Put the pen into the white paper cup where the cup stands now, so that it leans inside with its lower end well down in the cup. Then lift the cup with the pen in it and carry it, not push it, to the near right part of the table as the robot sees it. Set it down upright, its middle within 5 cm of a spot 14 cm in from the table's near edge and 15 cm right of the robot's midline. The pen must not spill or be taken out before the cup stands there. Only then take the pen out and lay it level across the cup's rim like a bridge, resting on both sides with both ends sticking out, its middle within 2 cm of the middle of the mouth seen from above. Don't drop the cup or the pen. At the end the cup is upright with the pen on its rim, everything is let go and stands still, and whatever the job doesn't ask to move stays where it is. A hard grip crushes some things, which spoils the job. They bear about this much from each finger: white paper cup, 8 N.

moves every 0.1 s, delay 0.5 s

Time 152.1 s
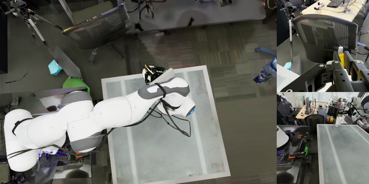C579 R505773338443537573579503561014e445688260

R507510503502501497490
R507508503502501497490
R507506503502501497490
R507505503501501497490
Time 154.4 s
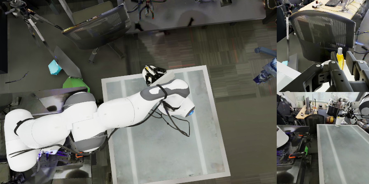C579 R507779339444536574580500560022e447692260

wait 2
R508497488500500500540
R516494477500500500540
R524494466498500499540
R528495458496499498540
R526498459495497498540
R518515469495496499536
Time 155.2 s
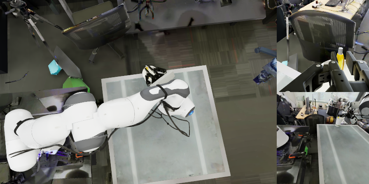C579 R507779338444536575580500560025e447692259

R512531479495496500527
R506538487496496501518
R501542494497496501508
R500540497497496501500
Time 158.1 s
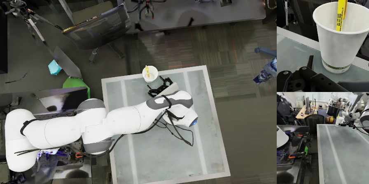C579 R516799326445542573580500560088e452709256

R484500521
R482498524
R484495520
R487491516
R492490508500502500493
R496489503501502500493
R498490500501502501495
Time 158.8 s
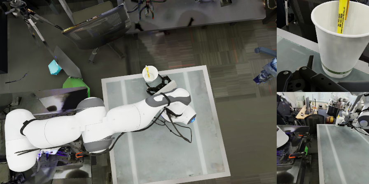C579 R513801330445542572580500561088e452709258

R500490500
R500491500
R500491500
R501492500
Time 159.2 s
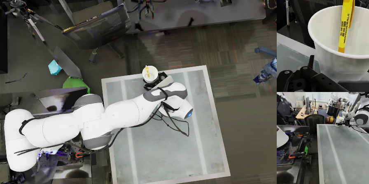C579 R509802335444543571579501562083e451706261

R501494500
R501496499
hold
R500492500
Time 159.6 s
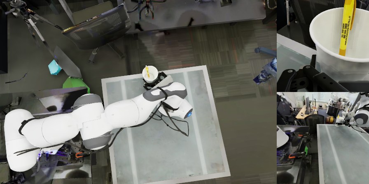C579 R509802335444543571579501562081e451705261

R500485501
R500478501
R499473500
R498465500
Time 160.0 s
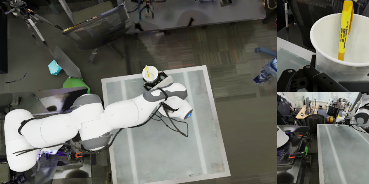C579 R509799334445542572580501560081e450703260

R497459500
R496456499
R496455499
R495467499
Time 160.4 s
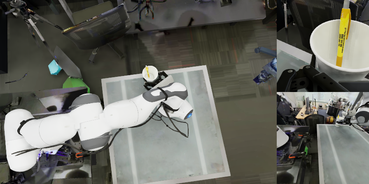C579 R510796335446542573580500560081e450701260

R495480498499500503500
R494492499499500503500
R495498499500499503500
R496500499500499503500
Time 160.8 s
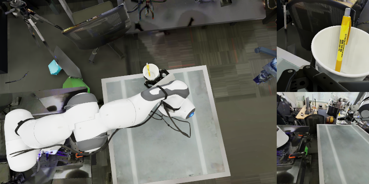C579 R511786335447543573580498560081e448694260

hold
hold
hold
hold
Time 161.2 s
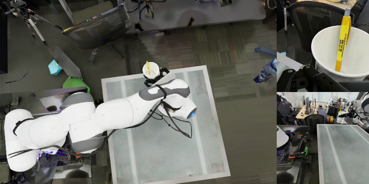C579 R510779335447544573580498560081e446689259

R502500501
R503500501
R503500502
R503501502
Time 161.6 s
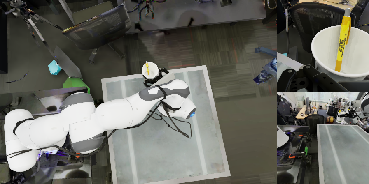C579 R509779334446543573580500560081e446689259

R503502501
R502503500
R501503500
R500502500
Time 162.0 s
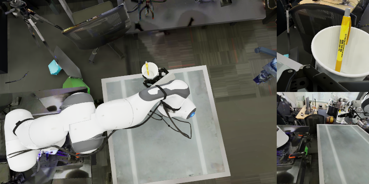C579 R509779334445542572580500560081e446689259

hold
hold
hold
hold
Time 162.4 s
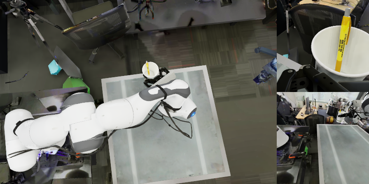C579 R509779335445542573580500560081e446690259

hold
hold
R494500484499495500500
R489500471499489500500
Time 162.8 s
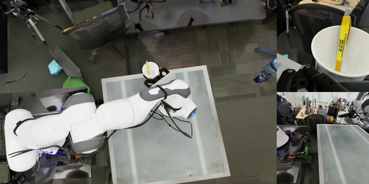C579 R509779335445542573580500560081e446690259

R487500459500485500500
R488500453501483499500
R489503454502482498500
R488504455502482498500
R487505456502481498500
R487505458502481498500
R488504457503481498500
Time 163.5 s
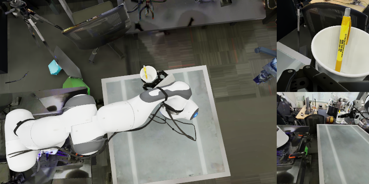C579 R505778327437542565573503568081e447691257

R488504456503480498500
R489503457503481498500
R489503457503481498500
R490503456503480498500
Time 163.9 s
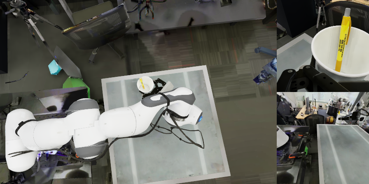C579 R501778312427542553560504580081e449694254

R490503457503480498500
R491503457504480498500
R491502456504480499500
R492502457504481499500
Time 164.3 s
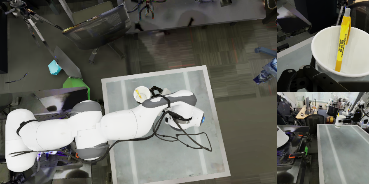C579 R496778298418542539544504590081e450697252

R492502456504481499500
R492502456504480499500
R492501457504480500500
R492499457504480500500
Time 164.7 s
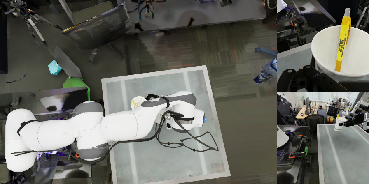C579 R492779284412542523526504596081e451699252

R491498456503479500500
R490498457503480501500
R488497456503479501500
R488496455504479500500
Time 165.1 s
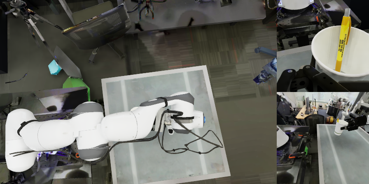C579 R490779269410542506509503600081e451699252

R489496456504480500500
R489496455505479499500
R488496454505479499500
R487496455505479499500
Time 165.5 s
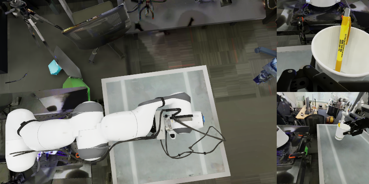C579 R489780253410541487488504599081e450698252

R486497455505479500500
R486498454505478500500
R486499457505479500500
R485509461505481501500
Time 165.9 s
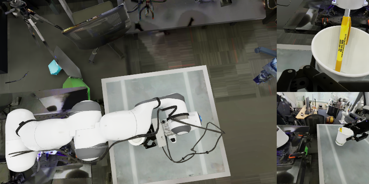C579 R489780241413540473472504596081e449694252

R485519465506482501500
R487529476506487501500
R488536487505491501500
R490531495505494501500
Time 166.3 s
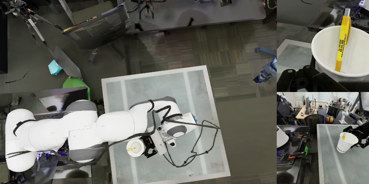C579 R488780225420540455453505588081e446687252

R494526498505496501500
R497523500504496500500
R498522500504497500500
R500522501504497500500
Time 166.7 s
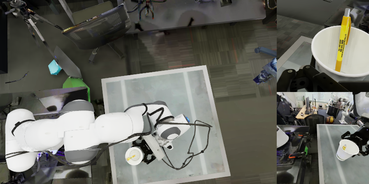C579 R486786217426540447443504582081e445684251

R501524502503498500500
R502520503503498500507
R503515503503498499507
R503510503503498499505
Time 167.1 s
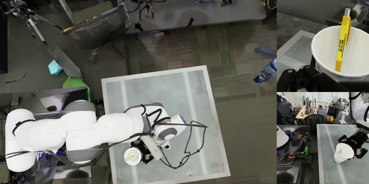C579 R485793216426541446441503581081e446686251

R503507503503498499500
R503506503503499499500
R503506503503499499500
R502505503503499499500
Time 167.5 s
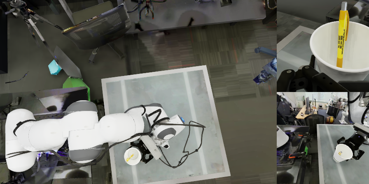C579 R484797216426540445441502581086e447688251

R500504502
R499502502
R497501501
R507500509
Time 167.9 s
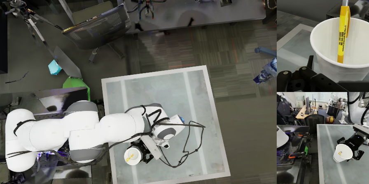C579 R485798216427541445441502580088e447689251

R518499516
R528490523
R533480527
R524458521
